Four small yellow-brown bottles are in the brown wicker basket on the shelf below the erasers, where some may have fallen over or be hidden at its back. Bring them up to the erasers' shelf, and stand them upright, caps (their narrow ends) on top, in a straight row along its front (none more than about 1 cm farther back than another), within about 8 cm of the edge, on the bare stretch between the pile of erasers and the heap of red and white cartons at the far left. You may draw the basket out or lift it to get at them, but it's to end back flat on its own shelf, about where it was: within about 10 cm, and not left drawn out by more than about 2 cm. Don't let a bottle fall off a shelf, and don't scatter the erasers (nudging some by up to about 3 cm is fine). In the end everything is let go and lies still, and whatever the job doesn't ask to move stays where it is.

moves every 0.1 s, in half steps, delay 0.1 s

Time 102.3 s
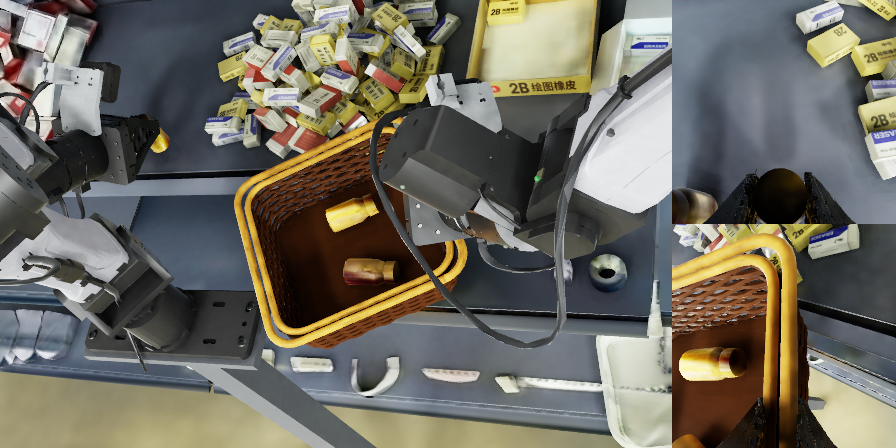C554 R462660356448563558584548523013 L379666401529562573592502462024

L508512502499500493490
L509516500498500492490
L510518499498500492490
L510512499498500492490
L510506499499500493490
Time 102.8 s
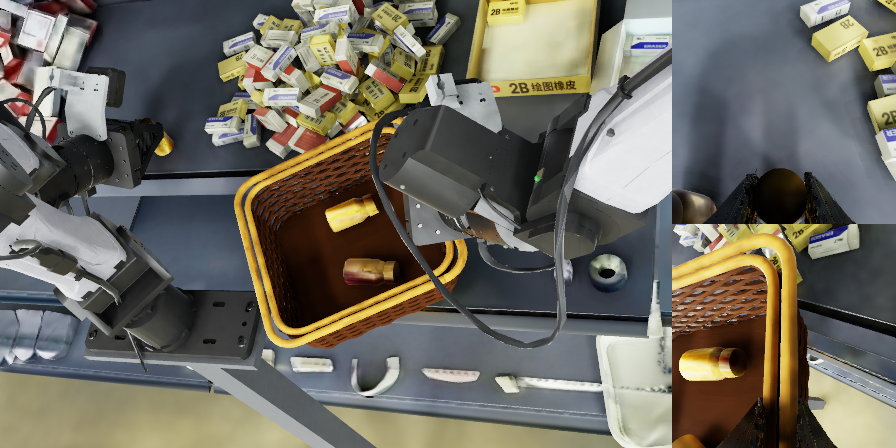C554 R462660356448563558584548523013 L379669402529562573593502462024

L510502499498500492490
L511502497498500492490
L511502497496500491490
L511502497496500491490
L511502497496500491490
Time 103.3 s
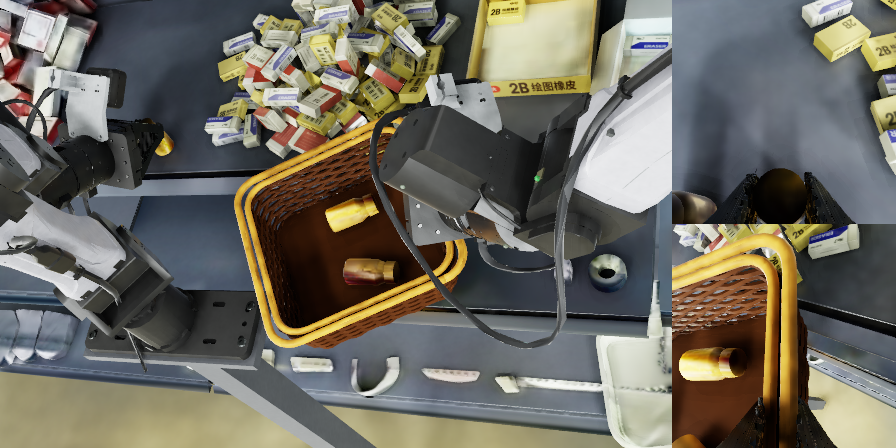C554 R462660356448563558584548523013 L378669402528561574593503462024

L509502496497500494490
L509502496498500495490
L506502497
L506502497
L505500496
